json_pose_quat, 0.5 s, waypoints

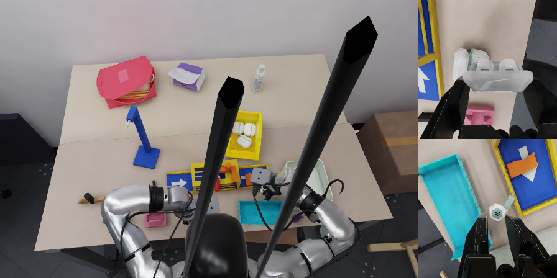R 273 -186 79, 15 19 -97, 93 -37 7, 18. L 204 46 75, 9 -19 -98, -99 -12 -7, 53. Camera -49 21 1004, 49 -3 -87, -5 -100 1
{"right": {"position": [0.273, -0.186, 0.079], "rotation": [0.036, -0.819, -0.561, -0.114], "gripper": 0.018}, "left": {"position": [0.204, 0.046, 0.075], "rotation": [0.044, 0.740, -0.664, 0.098], "gripper": 0.053}}

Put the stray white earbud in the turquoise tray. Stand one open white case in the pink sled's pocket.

{"right": {"position": [0.225, -0.186, 0.068], "rotation": [0.019, -0.795, -0.593, -0.125], "gripper": 0.005}, "left": {"position": [0.231, 0.066, 0.105], "rotation": [0.112, 0.755, -0.596, 0.249], "gripper": 0.042}}
